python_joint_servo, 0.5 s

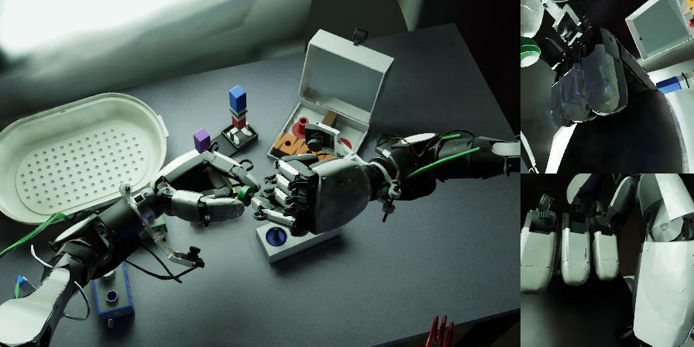R joints -34 -65 65 -55 77 -76, 365 21 212, 4 75 -67, 37 -63 -68, 6, tips 42 89 65, 44 57 69, 24 75 5, 38 73 -10, 51 70 -25. L joints 46 -79 97 44 -63 -78, 385 38 204, -41 -59 69, 64 -73 -24, 28, tips 35 -95 74, 37 -42 77, 22 -73 12, 37 -72 -1, 51 -71 -14. Camera -18 164 1008, 46 -17 -87, -35 -94 0
right.servo_j([-0.585, -1.141, 1.128, -0.966, 1.340, -1.331])
right.gripper.move(0.006)
right.move_thumb(0.042, 0.089, 0.065)
right.move_index(0.044, 0.057, 0.069)
right.move_middle(0.024, 0.075, 0.005)
right.move_ring(0.038, 0.073, -0.010)
right.move_little(0.051, 0.070, -0.025)
left.servo_j([0.804, -1.378, 1.693, 0.763, -1.105, -1.369])
left.gripper.move(0.028)
left.move_thumb(0.035, -0.095, 0.074)
left.move_index(0.037, -0.042, 0.077)
left.move_middle(0.022, -0.073, 0.012)
left.move_ring(0.037, -0.072, -0.001)
left.move_little(0.051, -0.071, -0.014)

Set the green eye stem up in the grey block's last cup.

right.servo_j([-0.590, -1.139, 1.135, -0.967, 1.344, -1.334])
right.gripper.move(0.000)
left.gripper.move(0.043)
